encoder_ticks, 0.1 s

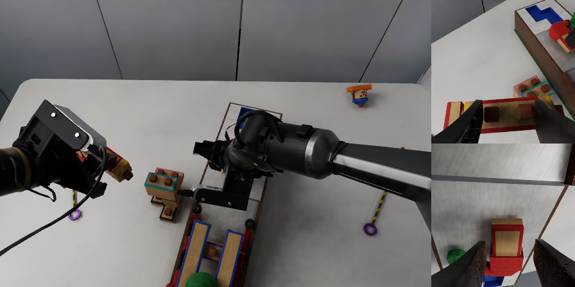R joints 51 103 -70 -22 43 -105, 301 -25 127, 41 11 -91, 14 97 18, 42. L joints -3 54 -35 -40 38 57, 255 204 235, 64 -40 -65, -57 -82 -6, 45. Camera -35 5 665, 58 1 -81, 1 -100 0
2629,3222,1257,1803,2532,848,42,2010,2657,1644,1598,2478,2695,45

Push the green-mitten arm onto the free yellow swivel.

2618,3258,1259,1794,2500,858,41,2011,2657,1644,1598,2478,2695,30
